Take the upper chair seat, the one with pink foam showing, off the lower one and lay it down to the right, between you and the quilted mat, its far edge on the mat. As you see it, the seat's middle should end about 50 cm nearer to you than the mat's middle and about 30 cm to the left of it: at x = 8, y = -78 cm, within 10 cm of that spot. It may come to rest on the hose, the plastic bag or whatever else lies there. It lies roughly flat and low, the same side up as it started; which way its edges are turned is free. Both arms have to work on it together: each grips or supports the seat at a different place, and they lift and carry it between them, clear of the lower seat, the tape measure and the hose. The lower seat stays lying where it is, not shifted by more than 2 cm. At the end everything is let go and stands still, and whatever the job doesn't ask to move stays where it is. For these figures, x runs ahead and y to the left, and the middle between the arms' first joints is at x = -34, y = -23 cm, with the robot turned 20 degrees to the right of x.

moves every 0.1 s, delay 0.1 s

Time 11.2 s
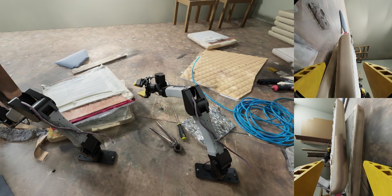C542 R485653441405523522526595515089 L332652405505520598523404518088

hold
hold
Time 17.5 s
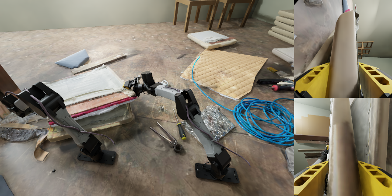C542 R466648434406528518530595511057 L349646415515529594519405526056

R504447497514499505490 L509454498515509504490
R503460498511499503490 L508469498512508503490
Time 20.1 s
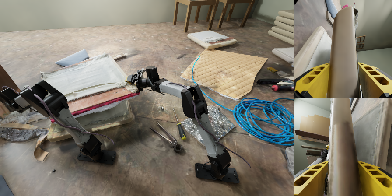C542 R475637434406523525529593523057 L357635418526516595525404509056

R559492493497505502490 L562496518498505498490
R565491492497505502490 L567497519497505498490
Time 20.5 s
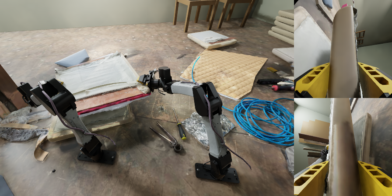C542 R499634432408523533531593521057 L381632427536515592528404505056

R564498489495506502490 L569506519495504497490
R562500489495506502490 L567507518494503497490
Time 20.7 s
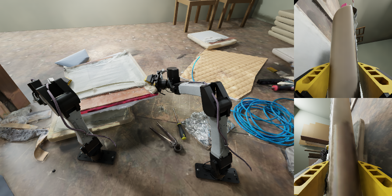C542 R508634431410523536532593520057 L390632430539516591528404505055

R561501489495505503490 L567507518494503497490
R561500489495505503490 L567507518495502497490
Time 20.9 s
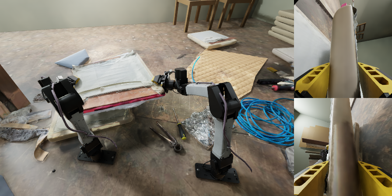C542 R519633429411523540532593517057 L401632434543517589528404505055

R560500489495505503490 L567508517495502497490
R560500488495505503490 L567509516494502497490
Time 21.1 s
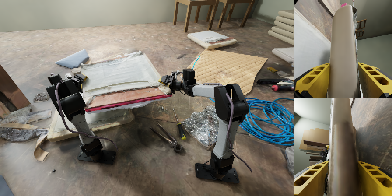C542 R533633428414523545533593515057 L415631439548518586529404503055

R559501487495505503490 L567511516494502498490
R559501487495505503490 L567512516494502498490
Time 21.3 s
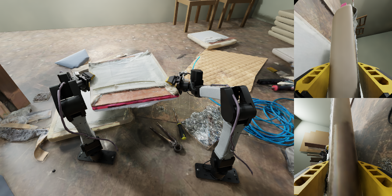C542 R541632427415523547533593513057 L423630441551518584529404503055

R558502487495505503490 L567513515494502498490
R557502487495505504490 L567513514494501498490
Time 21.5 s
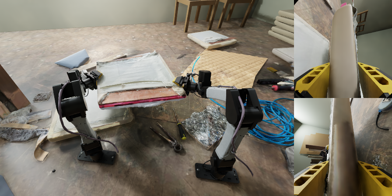C542 R554632424418524552534593511057 L438630445555519581529404502055

R557502487496505504490 L567513514494501499490
R557502487496505504490 L568514515494501499490
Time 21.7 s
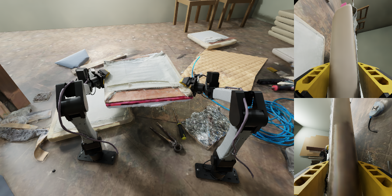C542 R562632423419524554534594510057 L446630447557519579530405502055

R557501487496505504490 L568514517494502499490
R557500488496506504490 L570513520494503499490
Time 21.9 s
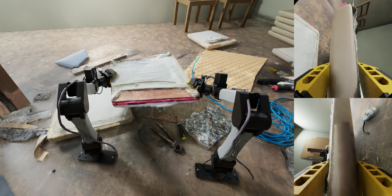C542 R572632421421524557534594508056 L457630449560520577530405502055

R557501488497506504490 L571514521494503500490
R557501489497506504490 L571515520494503500490
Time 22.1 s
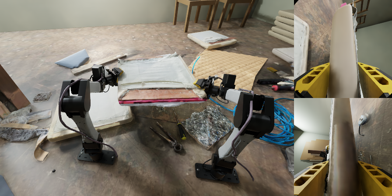C542 R582632418424524560534594505056 L468630452564521574530405501055

R557500489498505504490 L571514519495502500490
R558497491499505503490 L572512519496502499490
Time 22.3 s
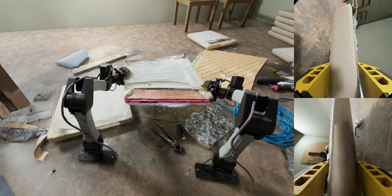C542 R591633415427526563534594501056 L479632454567523571531405502055

R559495493501504503490 L573509519498502500490
R560498494502504504490 L573509518499501500490
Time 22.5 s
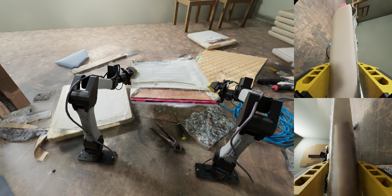C542 R603630412431527567535594498056 L494631457571523567529404501055

R560506495503503505490 L573513517499501501490
R560513494502503506490 L573518516498501502490
